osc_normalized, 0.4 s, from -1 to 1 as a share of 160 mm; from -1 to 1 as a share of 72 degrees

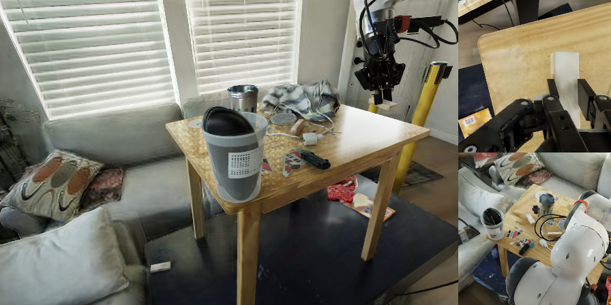R 400 -120 77, -37 19 -91, 46 89 0, 24. Camera 163 590 284, 70 -53 -48, -63 -78 -7

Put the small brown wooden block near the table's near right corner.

[-0.009, -0.069, -0.125, -0.001, -0.002, 0.008, 0.68]
